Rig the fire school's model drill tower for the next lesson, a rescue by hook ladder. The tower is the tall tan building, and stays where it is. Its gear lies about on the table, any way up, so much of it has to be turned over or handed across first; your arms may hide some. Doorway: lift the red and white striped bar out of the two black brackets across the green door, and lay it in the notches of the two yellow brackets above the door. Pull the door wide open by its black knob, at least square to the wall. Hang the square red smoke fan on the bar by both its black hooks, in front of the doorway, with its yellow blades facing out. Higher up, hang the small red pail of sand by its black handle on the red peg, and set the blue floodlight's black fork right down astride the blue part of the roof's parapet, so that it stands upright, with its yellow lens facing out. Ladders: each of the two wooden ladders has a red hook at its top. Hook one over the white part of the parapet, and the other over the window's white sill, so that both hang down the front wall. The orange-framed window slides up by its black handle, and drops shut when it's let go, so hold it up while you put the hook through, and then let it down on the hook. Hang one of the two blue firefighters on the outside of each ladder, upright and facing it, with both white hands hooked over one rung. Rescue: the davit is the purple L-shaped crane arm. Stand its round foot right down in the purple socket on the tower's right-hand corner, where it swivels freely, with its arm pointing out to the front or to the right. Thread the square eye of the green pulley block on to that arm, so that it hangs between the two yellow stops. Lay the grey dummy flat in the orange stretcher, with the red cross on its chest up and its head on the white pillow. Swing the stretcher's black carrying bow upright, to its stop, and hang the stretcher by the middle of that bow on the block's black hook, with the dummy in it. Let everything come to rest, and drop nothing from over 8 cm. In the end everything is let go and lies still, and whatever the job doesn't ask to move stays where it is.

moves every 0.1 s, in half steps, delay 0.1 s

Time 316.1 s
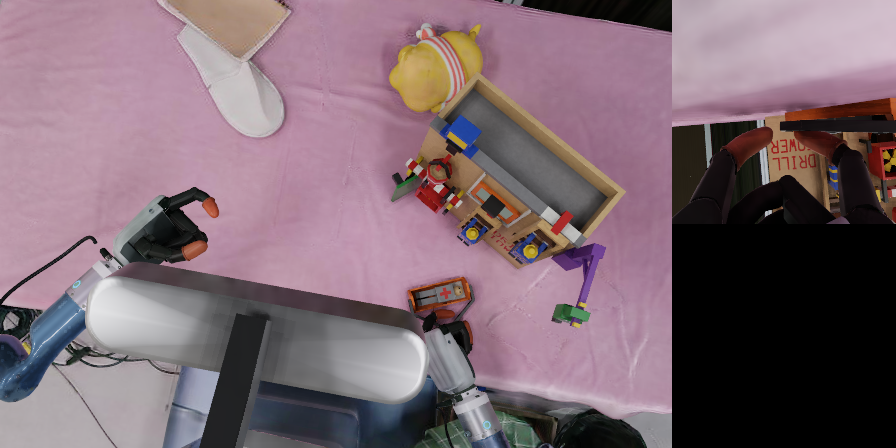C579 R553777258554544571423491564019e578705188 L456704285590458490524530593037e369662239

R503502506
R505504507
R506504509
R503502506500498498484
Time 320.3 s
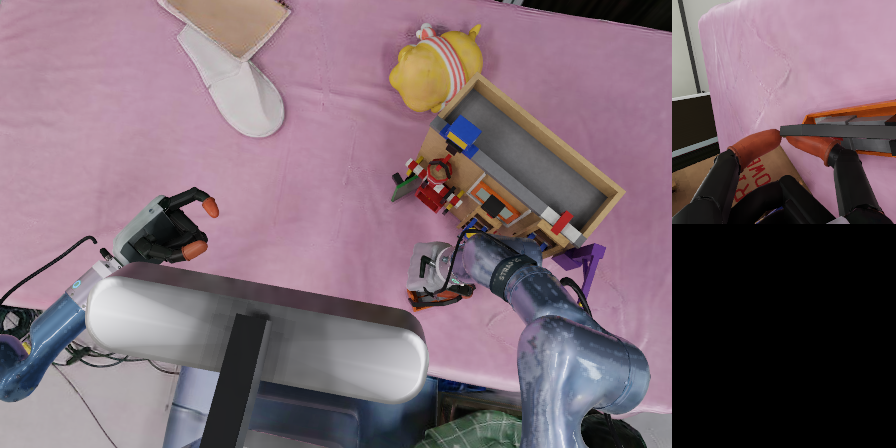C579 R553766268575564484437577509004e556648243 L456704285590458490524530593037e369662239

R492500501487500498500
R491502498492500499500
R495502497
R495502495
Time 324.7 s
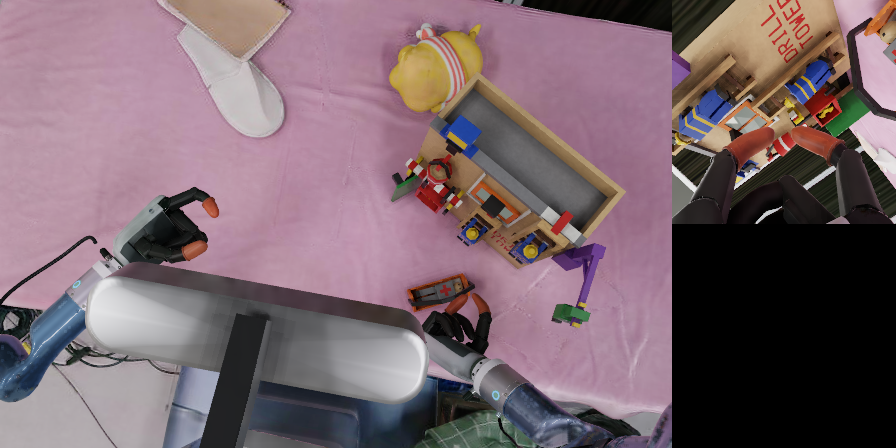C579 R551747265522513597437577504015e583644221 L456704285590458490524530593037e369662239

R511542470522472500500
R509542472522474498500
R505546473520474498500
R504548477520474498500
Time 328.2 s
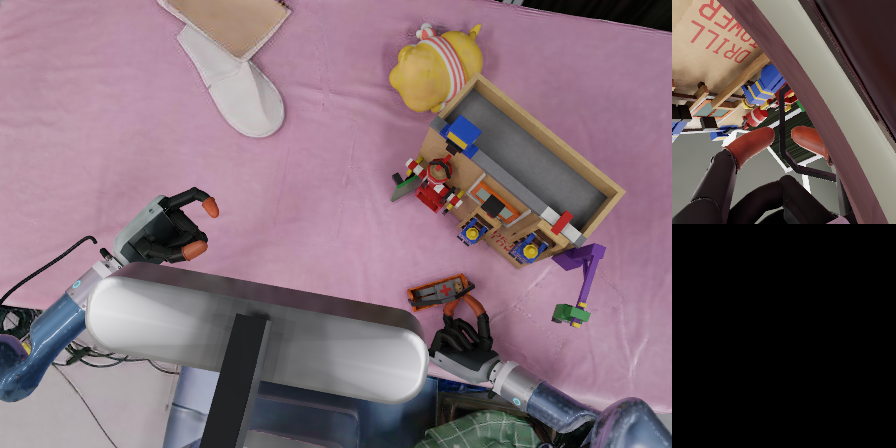C579 R552767267484482597436577504015e585680216 L456704285590458490524530593038e369662239

R498498513
R499498508502498500483
R501500504502498500483
hold
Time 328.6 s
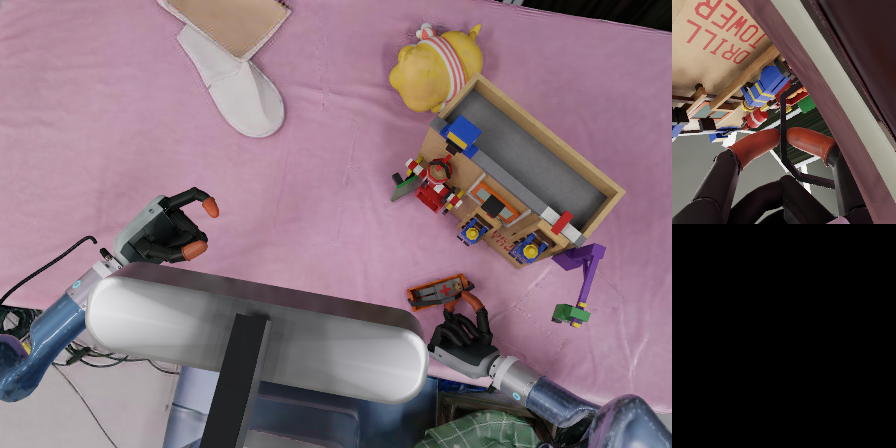C579 R552767269484481597436577504005e584679217 L456704285590458490524530593038e369662239

hold
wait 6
R500500500494500499500
R498500502491500496500
R499498504487500494500
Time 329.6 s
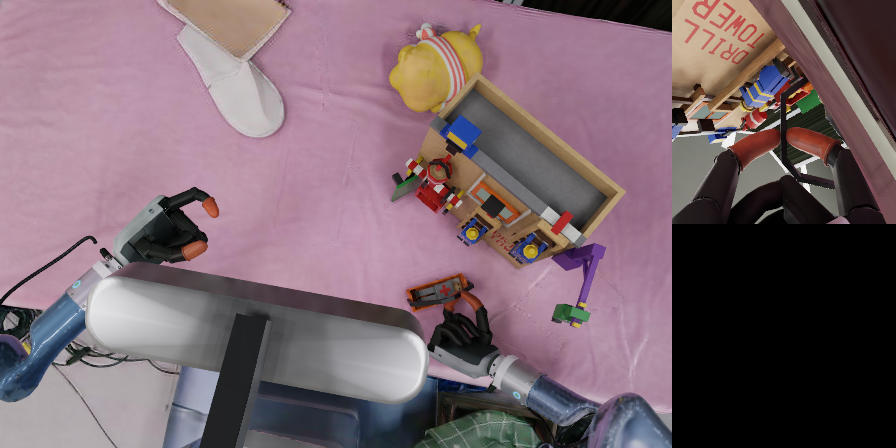C579 R552767269483483597436577503004e584678218 L456704285590458490524530593038e369662239

R501498506485500495500
R501498508480500493500
R501498508476500490500
R500500510474500491500
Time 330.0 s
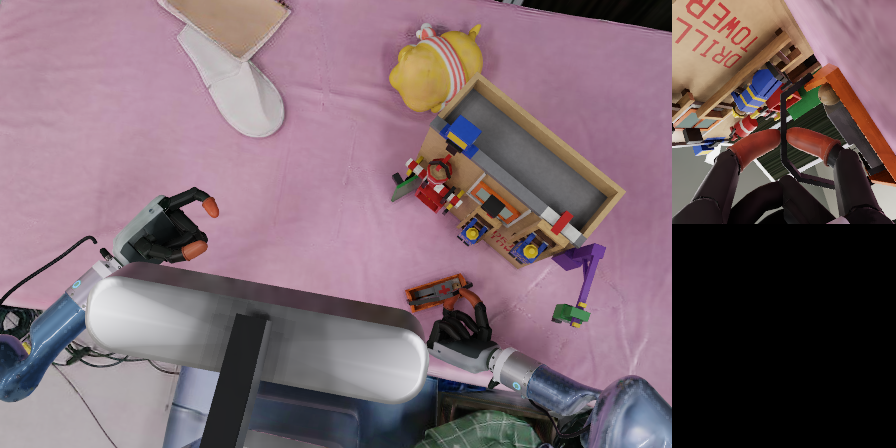C579 R551767270483496598439579493004e582671224 L456704285590458490524530593038e369662239

R500500510476500490500
R501500508480498491500
R501500506482498493500
R501500506486498492500
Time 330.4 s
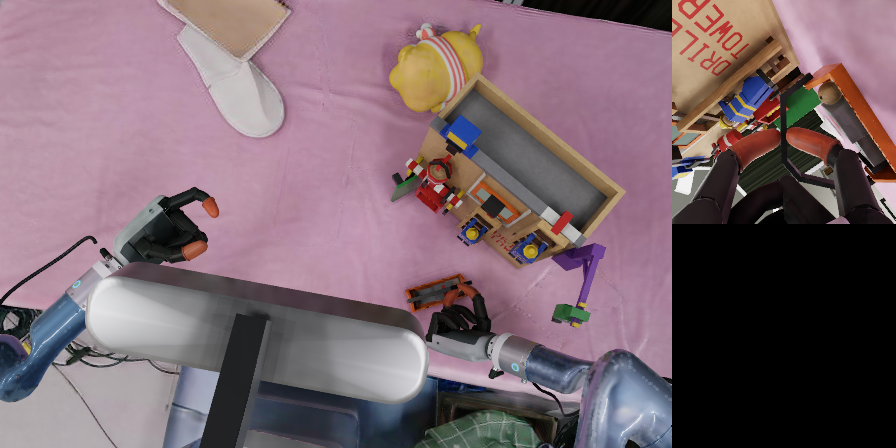C579 R551766272483513598442579479004e577662231 L456704285590458490524530593038e369662239

R501500504491500494500
R502502502495500497500
hold
R504502499
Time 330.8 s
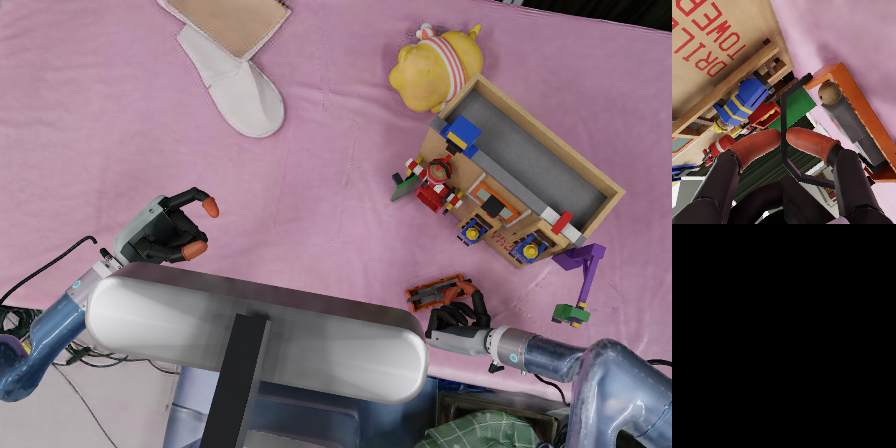C579 R551766273483519597445579475004e574659234 L456704285590458490524530593038e369662239

hold
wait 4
R502484500
R502466500
R502444502500504500500
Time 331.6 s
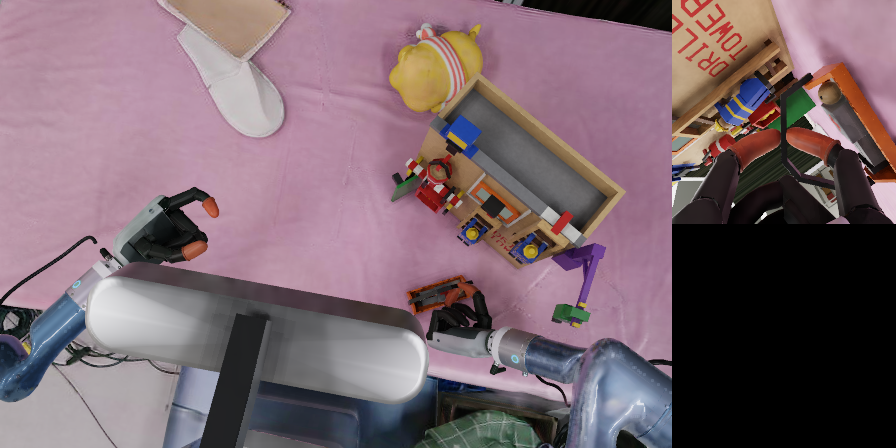C579 R551765272483520597445580474004e574657234 L456704285590458490524530593038e369662239

R504434499502506500500
R513426483502514500500
R522422467504520501500
R534422451504526501500
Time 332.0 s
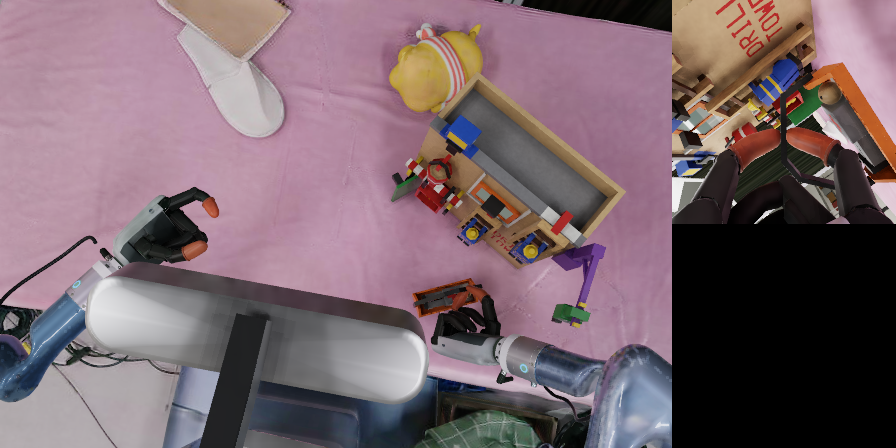C579 R553753269489520597444580477004e574644231 L456704285590458490524530593038e369662239

R544424443502530502500
R549428436502532500500
R549430436504532499500
R555434437504536501500
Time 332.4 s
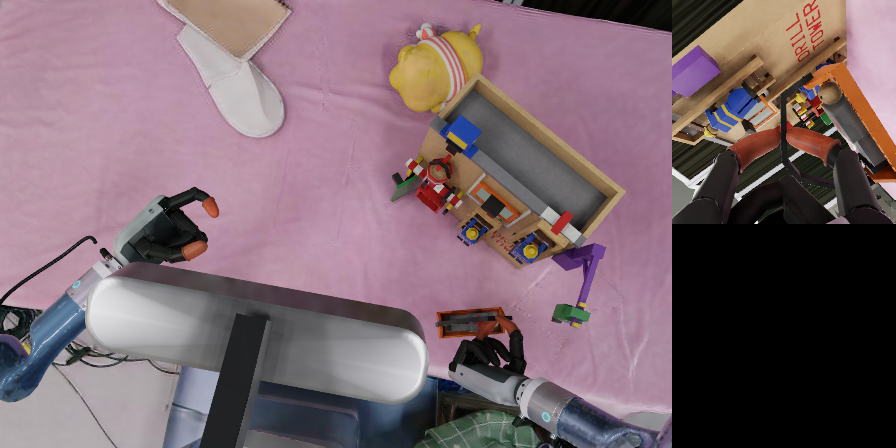C579 R561739256508519598441580489004e579630219 L456704285590458490524530593038e369662239

R558436438504536501500
R562440448504536499500
R564442460506536499500
R551458493506526499500
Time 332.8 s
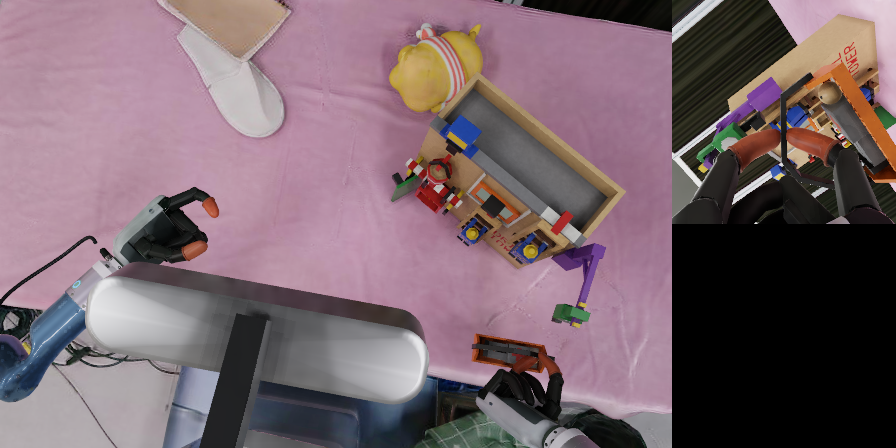C579 R573728243532518593441580505004e580621206 L456704285590458490524530593038e369662239

R536476518504516499500
R524484528504510499500
R520486523504508499500
R511490516
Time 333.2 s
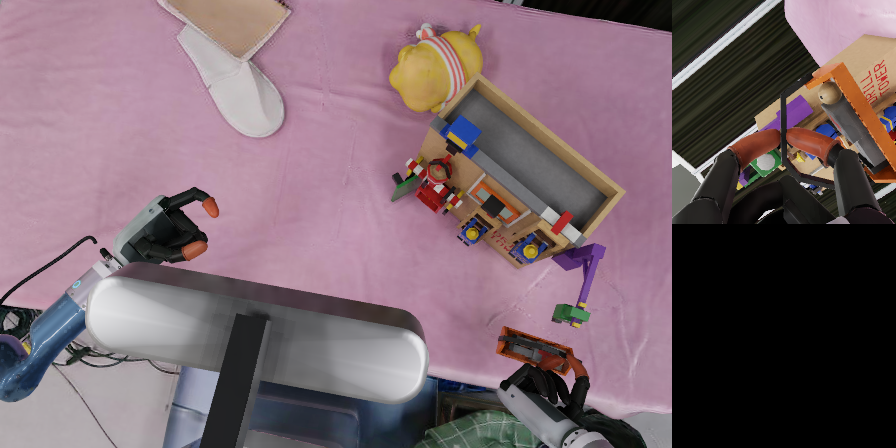C579 R580724244544517588442580513004e578617203 L456704285590458490524530593038e369662239

R507492517
R504494520
R504494520
R503496518
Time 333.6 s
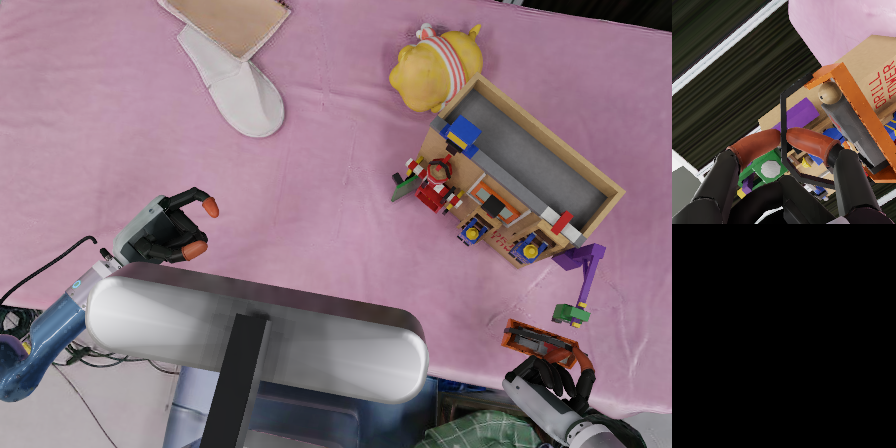C579 R581723246545517588442580515004e578617203 L456704285590458490524530593038e369662239

R503496518
R501496518
R501496518
R500496512
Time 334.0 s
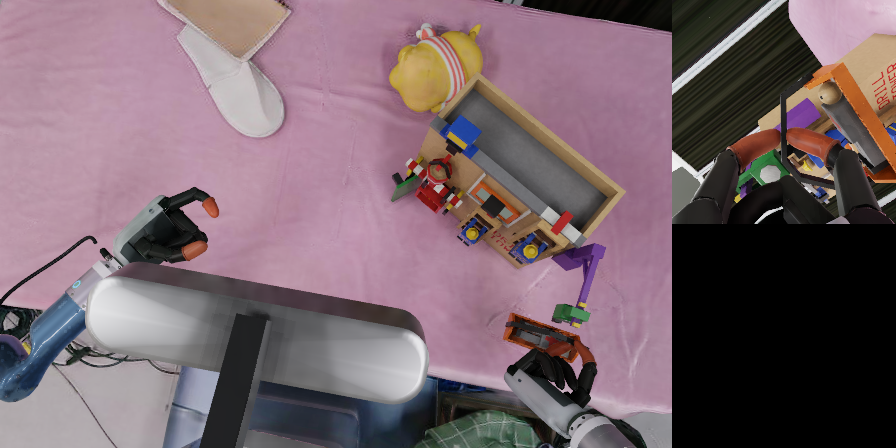C579 R582723249545517588442580514004e577617204 L456704285590458490524530593038e369662239

R499496508
R499496506
R499496506
R499496506
R499496504
R501498504
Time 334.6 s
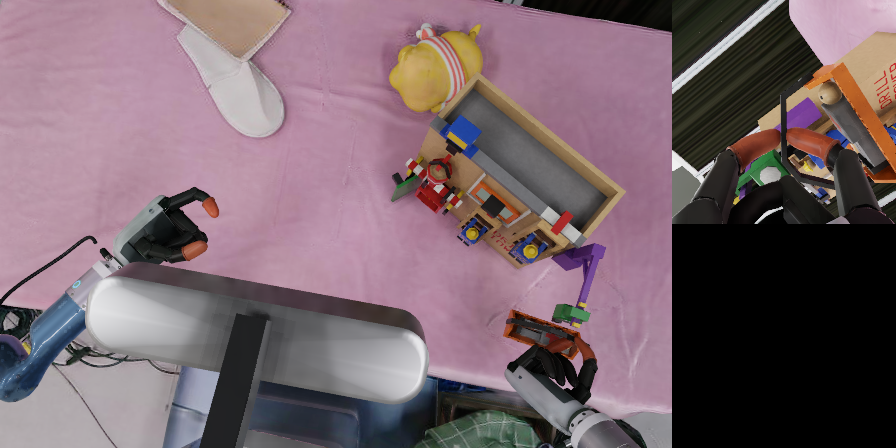C579 R582723249545516588442580515004e577617204 L456704285590458490524530593038e369662239

hold
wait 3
R498500502
R498498502502500500500
R498498502
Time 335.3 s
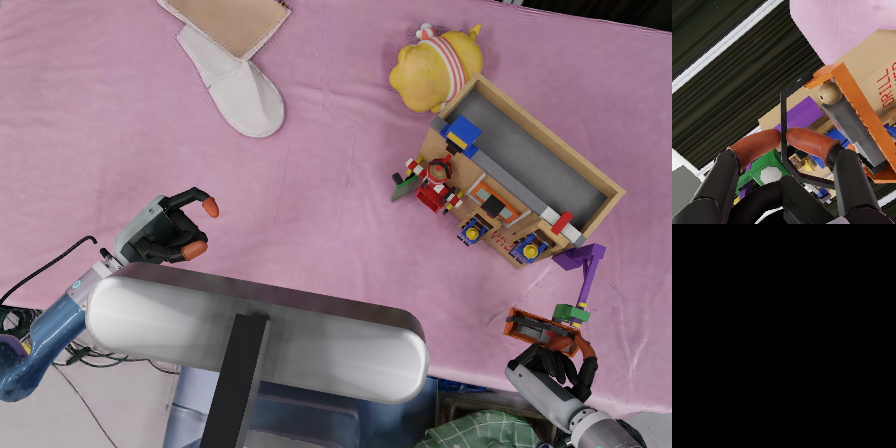C579 R582722250544516588442580515004e577617204 L456704285590458490524530593038e369662239

R498500502502500500500
hold
hold
R500500502
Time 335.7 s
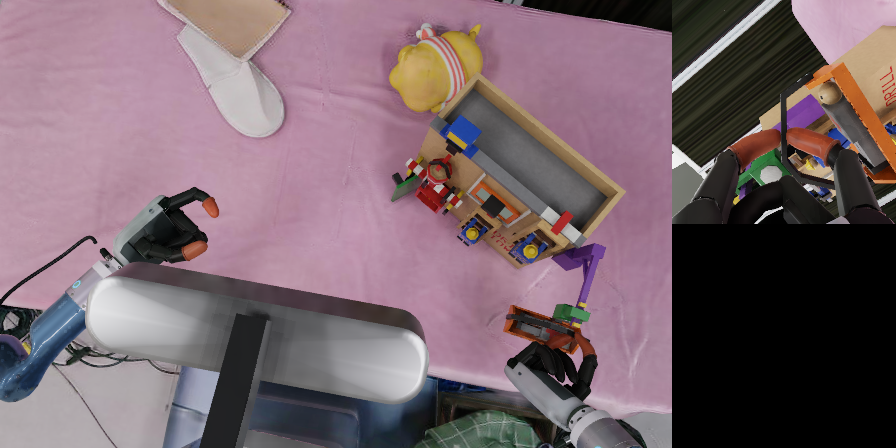C579 R582722251544514589442580516004e578617204 L456704285590458490524530593038e369662239

R503500508
R504500511
R503500508
R503500508
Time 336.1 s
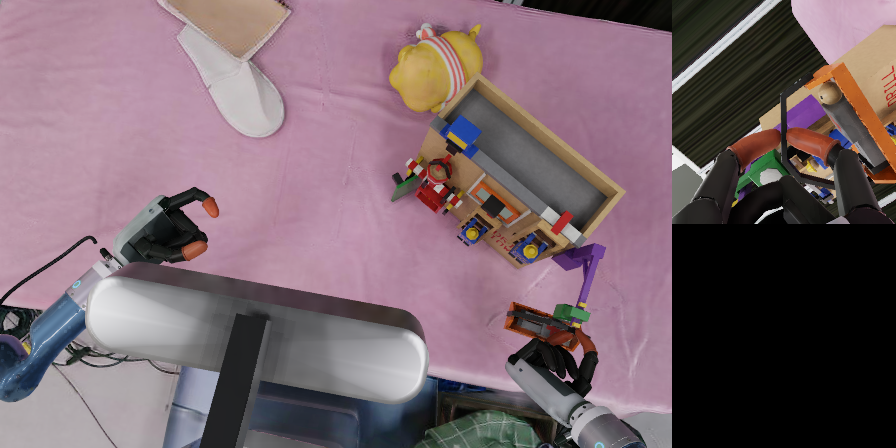C579 R582722252544514588442580516004e577617205 L456704285590458490524530593038e369662239

R504502509
R504500511
R504500511
R503500508
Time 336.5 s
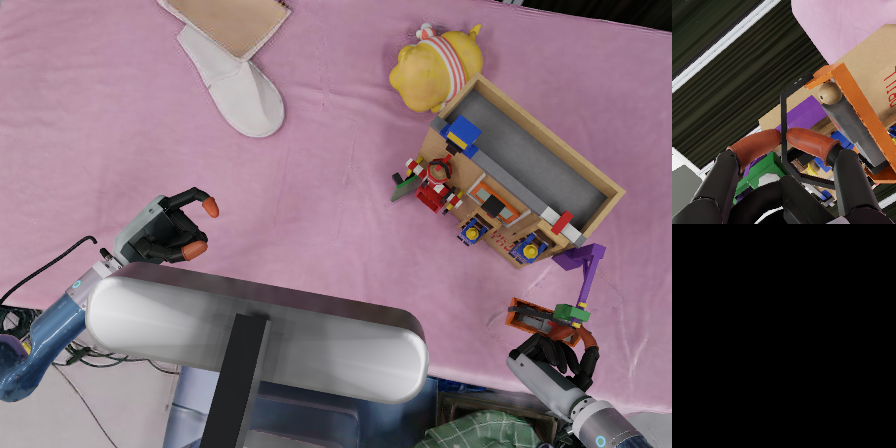C579 R583722254544514588442580516004e577617206 L456704285590458490524530593038e369662239

R503500508
R506500509
R504500509
R503500504
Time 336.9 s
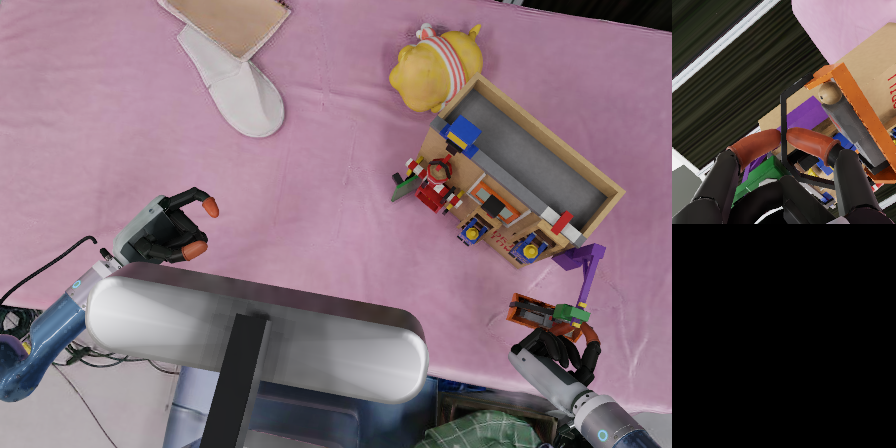C579 R584722255544514588442580516004e577617206 L456704285590458490524530593038e369662239

hold
R500506500
R500510500
R502512500
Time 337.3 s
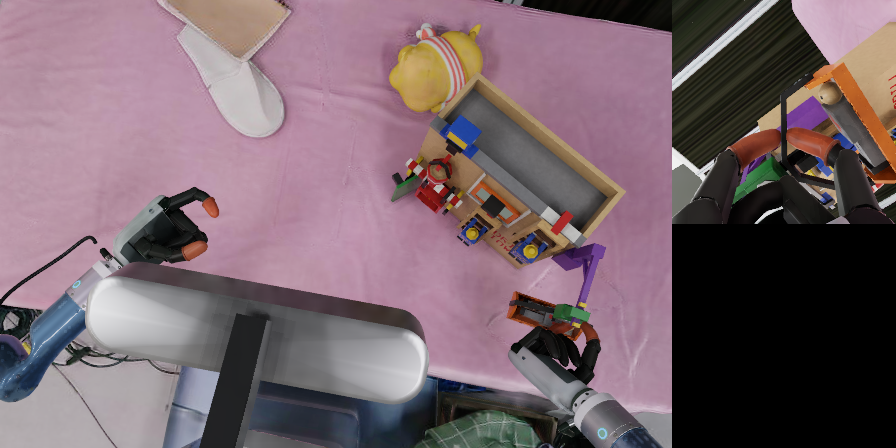C579 R584723256544514589442580516004e577618207 L456704285590458490524530593038e369662239

R502510500
R502510500
R500512500
R502512500
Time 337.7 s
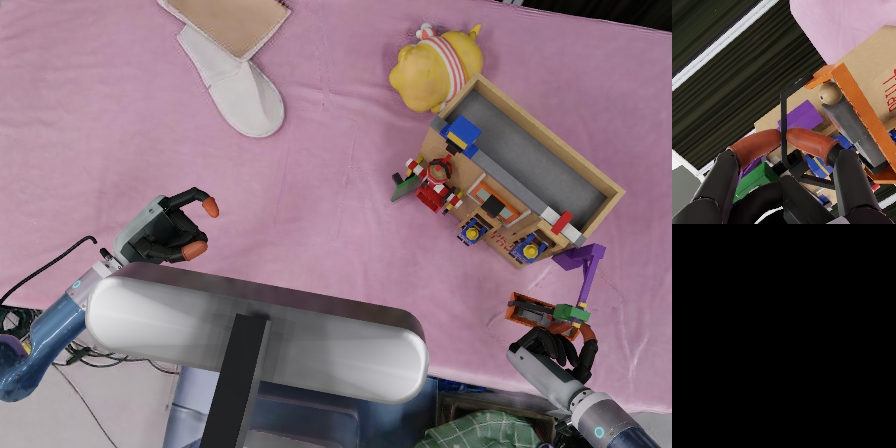C579 R584725256544514589442580516004e578620208 L456704285590458490524530593038e369662239

R502506500
hold
hold
hold
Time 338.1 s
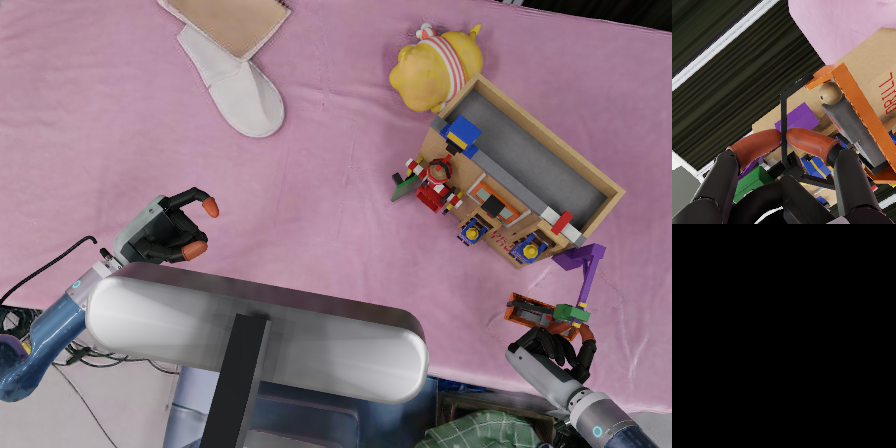C579 R584726256544514589442580516004e579621209 L456704285590458490524530593038e369662239

R500500500502500500520
R500500500502500500520
R500502498500502500510
hold
hold
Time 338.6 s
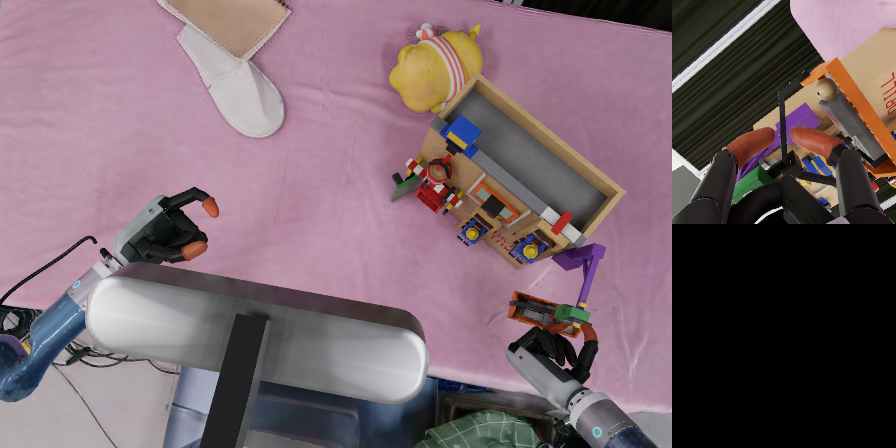C579 R584726256545514588442580517014e579621208 L456704285590458490524530593038e369662239

hold
R491498483
R484494466
R489486449
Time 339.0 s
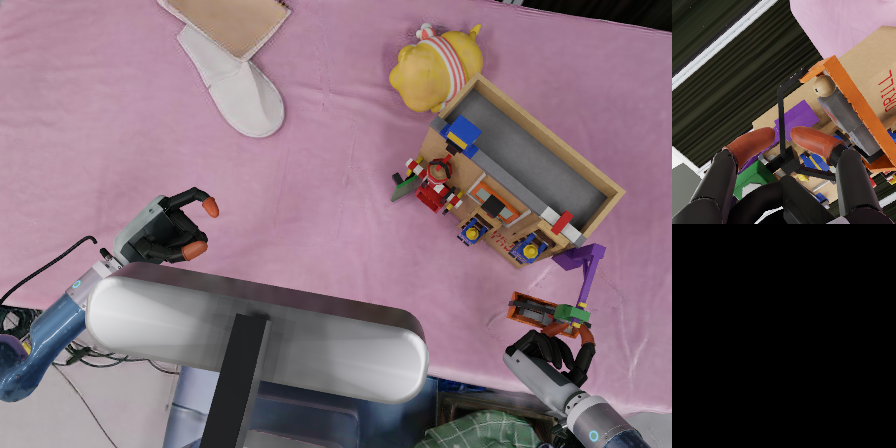C579 R582726254544513589443580517014e579620207 L456704285590458490524530593038e369662239

R496478444
R534466461
R566454484
R561462499
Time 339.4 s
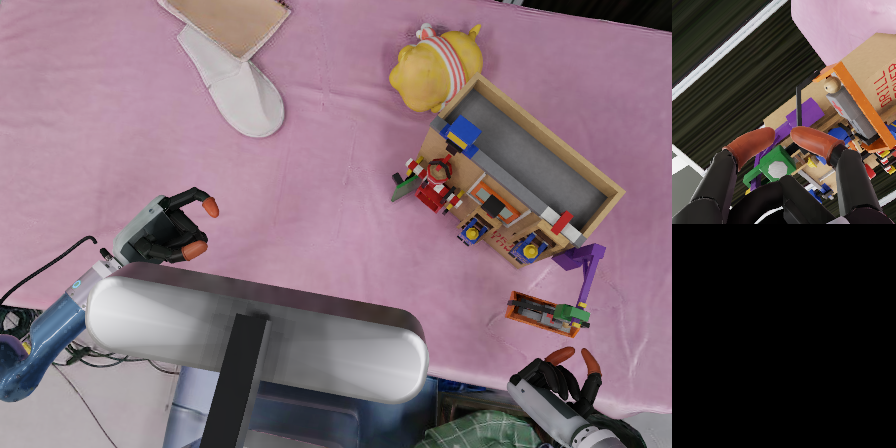C579 R585721245545515588441579517014e579617202 L456704285590458490524530593038e369662239

R533478504
R519488503
R516490501
R512492500
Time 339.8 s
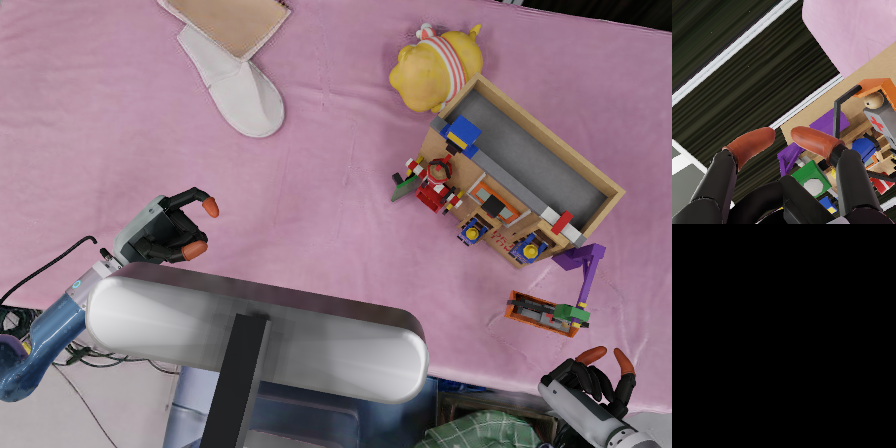C579 R592717245545514588442580517014e578615200 L456704285590458490524530593038e369662239

R510494500
R512492500
R512492500
R510494500
